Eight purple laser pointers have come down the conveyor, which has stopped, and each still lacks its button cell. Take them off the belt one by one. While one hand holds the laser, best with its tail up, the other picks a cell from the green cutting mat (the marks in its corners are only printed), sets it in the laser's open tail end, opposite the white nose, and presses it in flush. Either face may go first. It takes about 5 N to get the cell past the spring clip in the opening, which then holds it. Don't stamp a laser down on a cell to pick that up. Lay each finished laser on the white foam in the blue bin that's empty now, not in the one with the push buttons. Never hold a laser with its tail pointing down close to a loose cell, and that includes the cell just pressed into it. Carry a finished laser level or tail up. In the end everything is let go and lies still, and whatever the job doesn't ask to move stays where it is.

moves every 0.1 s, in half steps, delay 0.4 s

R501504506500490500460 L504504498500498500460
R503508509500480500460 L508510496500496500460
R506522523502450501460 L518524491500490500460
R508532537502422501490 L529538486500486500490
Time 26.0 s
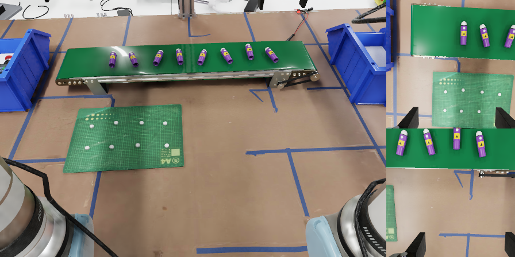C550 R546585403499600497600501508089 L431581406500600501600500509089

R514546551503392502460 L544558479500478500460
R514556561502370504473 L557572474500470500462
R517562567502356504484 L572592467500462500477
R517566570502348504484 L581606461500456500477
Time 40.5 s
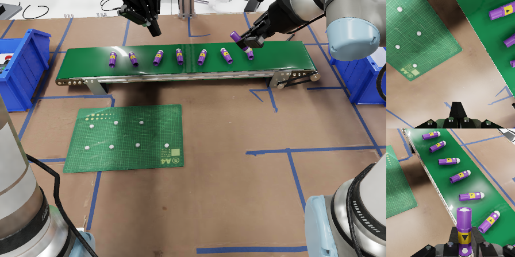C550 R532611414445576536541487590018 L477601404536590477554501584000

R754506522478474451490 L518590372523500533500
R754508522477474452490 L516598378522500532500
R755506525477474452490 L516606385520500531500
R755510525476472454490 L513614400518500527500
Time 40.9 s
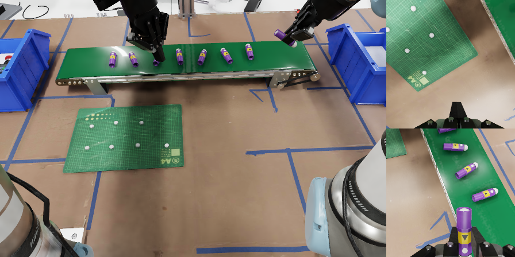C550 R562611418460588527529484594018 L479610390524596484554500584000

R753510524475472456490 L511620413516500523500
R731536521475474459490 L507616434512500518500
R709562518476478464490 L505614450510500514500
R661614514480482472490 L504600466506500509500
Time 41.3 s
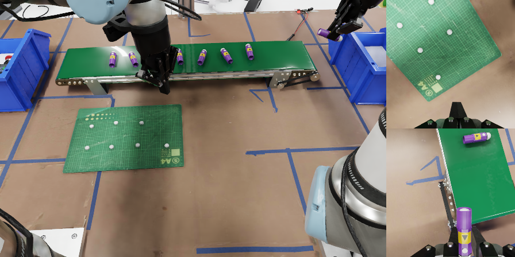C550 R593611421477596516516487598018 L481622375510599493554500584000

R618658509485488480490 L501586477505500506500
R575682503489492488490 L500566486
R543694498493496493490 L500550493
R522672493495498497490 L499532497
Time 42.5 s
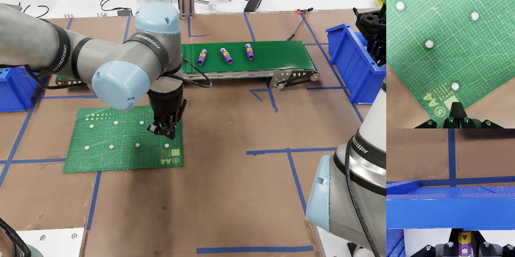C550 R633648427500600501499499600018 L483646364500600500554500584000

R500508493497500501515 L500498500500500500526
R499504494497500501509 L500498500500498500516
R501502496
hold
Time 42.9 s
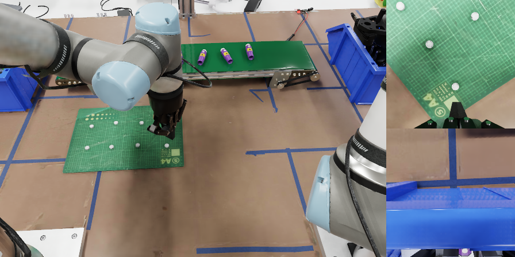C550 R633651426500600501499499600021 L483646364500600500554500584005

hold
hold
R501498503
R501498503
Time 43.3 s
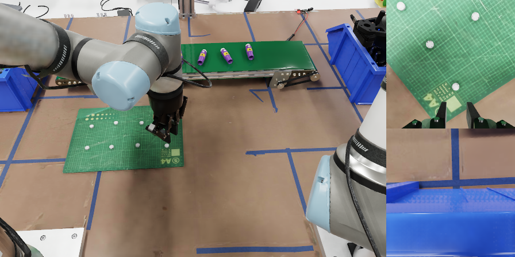C550 R633652426500600500499500600032 L483646364500600500554500584026

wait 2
R501484503
R501472503
R499432502
R498398499
R494354501500498500500
R490320500500496500500
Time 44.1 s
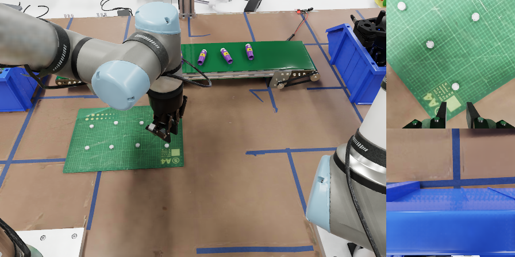C550 R633651426500600499499501600033 L483646364500600500553500585026

R468320507500484500500
R445330513500474500500
R405374525500452500500
R371412532500436500500
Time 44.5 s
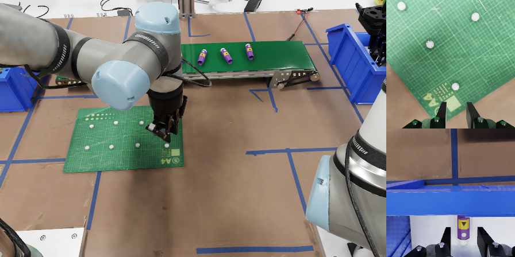C550 R633640426500600500499500600033 L483646364500600500553500585026

R336456544500416500500
R309486551500404500500
R293506557500394500500
R282522559500390500500
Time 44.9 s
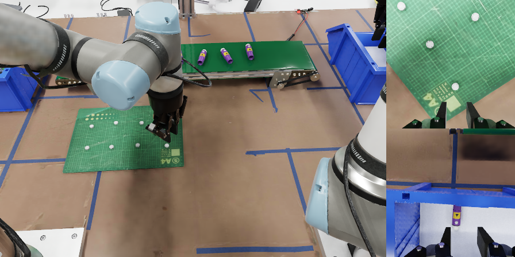C550 R627621428500600500488500599033 L483646364500600500553500585026

R278528561500388500500
R275530561500386500500
R274530563500386500500
R274532563500386500500
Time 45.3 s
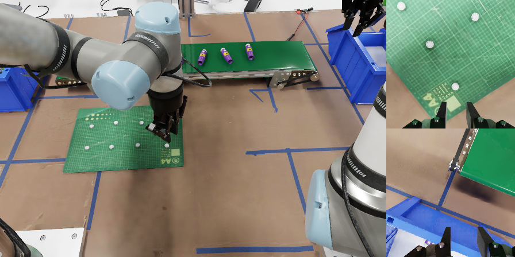C550 R606617434500600500452500588033 L483646364500600500553500585026

R285530558500390500500
R296530553500396500500
R323526545498410499500
R346524540498422499500
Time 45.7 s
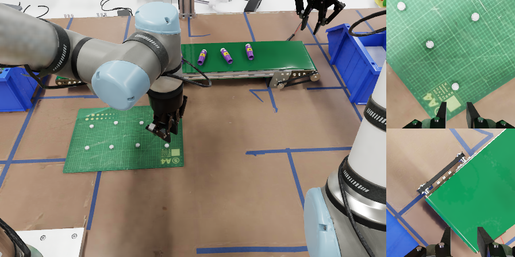C550 R579620442500600500417500556033 L483646364500600500553500585026

R385518530498442499500
R415514521500458500500
R446510511500472500500
R467508506500484500500
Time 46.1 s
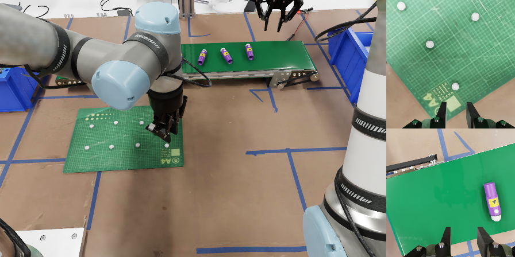C550 R555623449500600500401500516033 L483646364500600500553500585026

R482506502500492500500
R490504500
R496502499
hold
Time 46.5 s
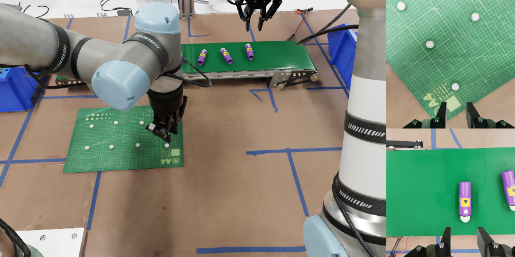C550 R544625452500600500400500496033 L483646364500600500553500585026

hold
hold
hold
R500512493 L496510502
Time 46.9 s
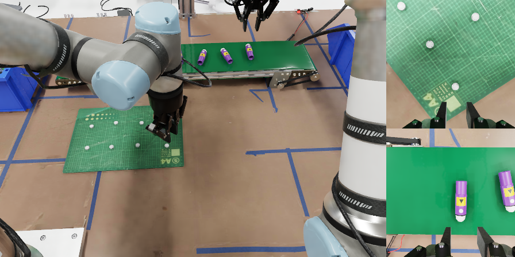C550 R542625452500600500400500493033 L483646364500600500553500585026

R500522486 L495520504
R502546470500502500500 L488540506
R503566456500504500500 L483556510
R505572457 L483558510
R505572462 L487556508
R504562473 L491546506
R503552482 L495538504
R502536489 L496526502
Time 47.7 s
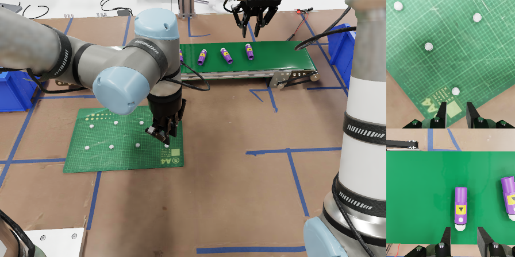C550 R542630449500600500400500494033 L482650364500600500553500585026

R500526493 L497516501
R501516496 L499510502
R499508497 L499504502
R501504498
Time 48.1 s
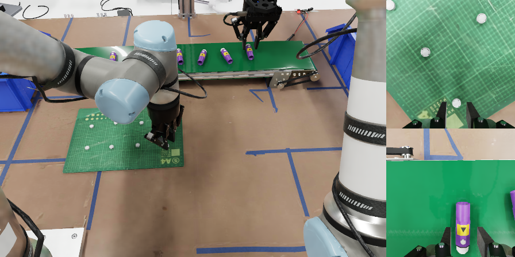C550 R542638446500600500400500495033 L480656365500600500553500585026

hold
hold
hold
R501500498498502499468 L500500500500502500474
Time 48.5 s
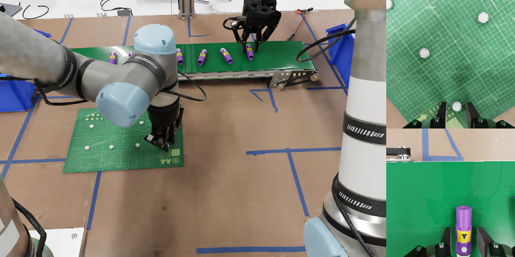C550 R542640445500600500400500495033 L480658365500600500553500585026

R500500500500502500468 L500500500500500500474
R500500500500500500468 L500500500500500500474
hold
R500498500500500500482 L500500500500500500484
R500498500500500500483 L500500500500500500490
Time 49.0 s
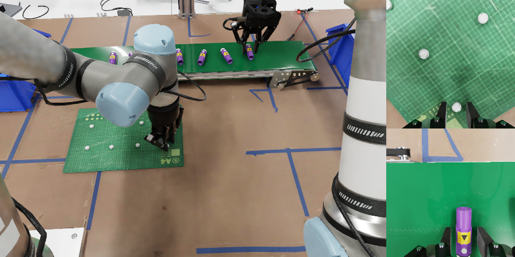C550 R542641445500600500400500495033 L480658365500600500553500585026

R500484500500500500483 L500490500500500500490
R500470500500500500483 L501478498500500500490
R497430498500506500490 L501446498
R491396496500510500490 L502416501
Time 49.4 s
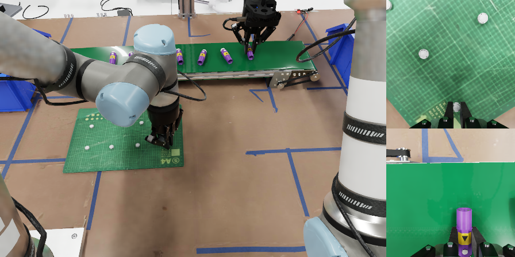C550 R542641445500600500400500495018 L480658365500600500553500585010

R472386481500534500490 L500376507498500499490
R454388468500554500490 L500344514498500496490
R427410447502588501490 L496322531496500492490
R404432431502616504490 L491310548492500487490
R386450419505634513490 L486312573489500480490
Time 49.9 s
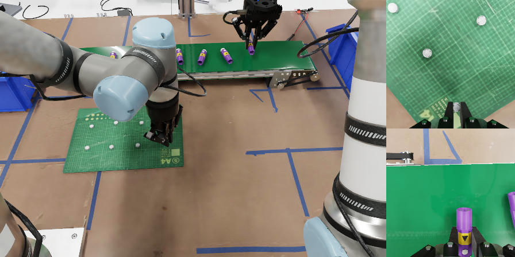C550 R542634445500600500400500498018 L480653365500600500553500585010

R374462411506646523490 L482318592485500475490
R368468409509646540490 L478332616481500468490
R367470408510644556490 L474344636479500464490
R367470411509638574490 L471356648477500460490
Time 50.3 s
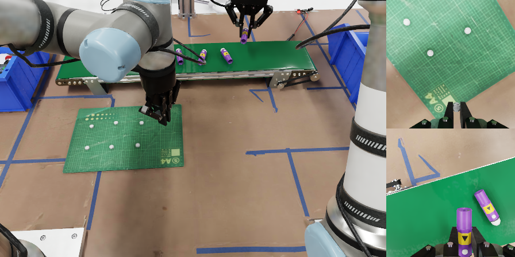C550 R535623440500600500404499529018 L480633368503600498553501585010

R369470412509630589490 L471366655475500459490
R370468413504622603490 L473380649476500461490
R372466411500614612490 L474390640477500462490
R376466412493604616490 L486412619481500468490
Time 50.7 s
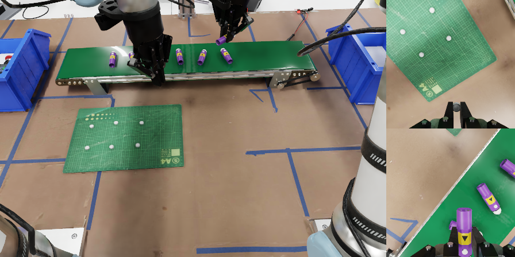C550 R519619429487599508440486578018 L478613381515598490553500585010

R380464413486594619490 L497432600483500471490
R395468420482576611490 L517464567487500476490
R407470426480562603490 L532490542489500480490
R428478438483544581490 L536506518492500487490
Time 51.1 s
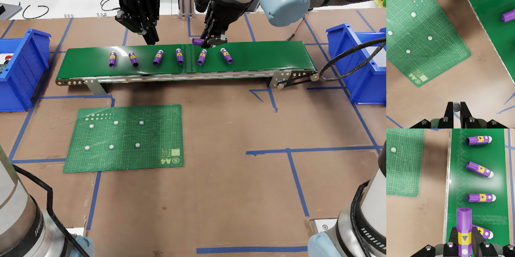C550 R503616420458587526497470595018 L474598399531593480553501585010

R446484451487530561490 L535516502496500492490
R467490467490518539490 L526514498
R480494479494510523490 L518510495
R489498488496506512490 L511508495
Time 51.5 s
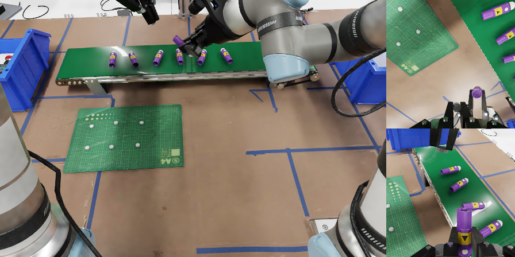C550 R490612411435563542542485589018 L476593409540588475553500585010

R495498494498502506490 L507504497
R496500495 L504502498
hold
hold
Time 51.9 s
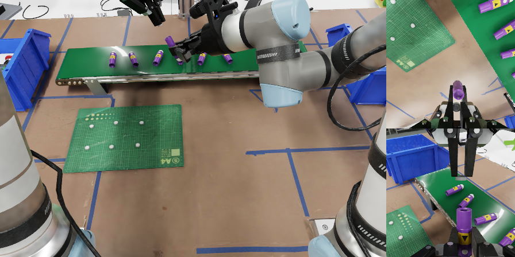C550 R485610407427551546553498585018 L479594409542587474553500585010

hold
hold
hold
hold
